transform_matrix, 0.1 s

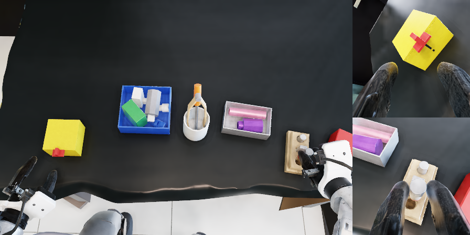R 343 -296 74, 73 31 -61, 40 -92 2, 17. L 176 261 57, 94 3 -33, -23 -65 -73, 41. Camera 91 -61 740, 37 9 -92, 24 -97 0
right matrix: 0.552 0.399 0.733 0.343 0.257 -0.917 0.305 -0.296 0.794 0.020 -0.608 0.074; gripper: 0.017
left matrix: 0.232 -0.232 0.945 0.176 -0.761 -0.648 0.028 0.261 0.605 -0.726 -0.327 0.057; gripper: 0.041

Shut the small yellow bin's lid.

right matrix: 0.590 0.391 0.707 0.335 0.246 -0.921 0.303 -0.294 0.769 -0.005 -0.639 0.058; gripper: 0.001
left matrix: 0.244 -0.243 0.939 0.170 -0.750 -0.661 0.024 0.257 0.614 -0.710 -0.344 0.053
